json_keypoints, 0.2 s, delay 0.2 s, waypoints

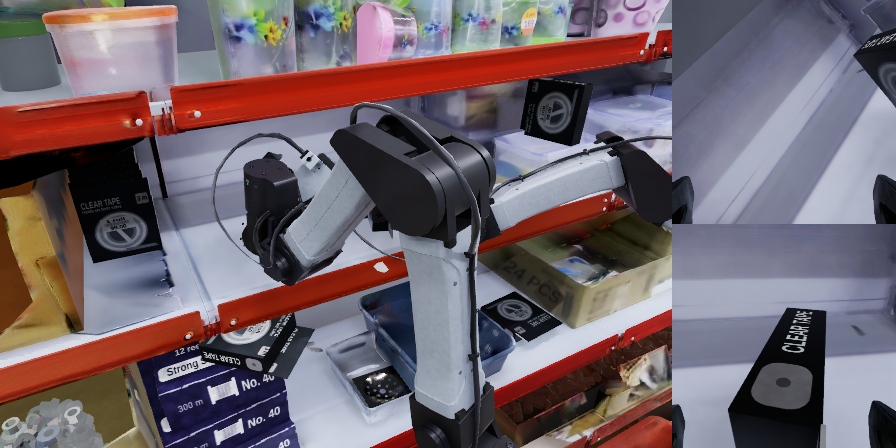R 453 154 419, 99 -14 -1, -14 -99 3, 91. L 449 318 466, 80 -60 8, -37 -60 -71, 90. Camera -257 573 758, 81 -37 -45, -43 -90 -4
{"right": {"points": [333.9, 171.1, 421.2, 460.5, 209.2, 418.1, 445.0, 99.5, 420.9]}, "left": {"points": [352.7, 389.1, 456.6, 428.0, 284.8, 427.5, 469.1, 350.4, 505.1]}}

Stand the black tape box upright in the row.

{"right": {"points": [333.6, 172.3, 421.7, 457.5, 189.7, 419.4, 447.2, 119.9, 421.0]}, "left": {"points": [352.8, 389.4, 456.7, 427.8, 284.8, 427.6, 469.6, 350.7, 504.4]}}
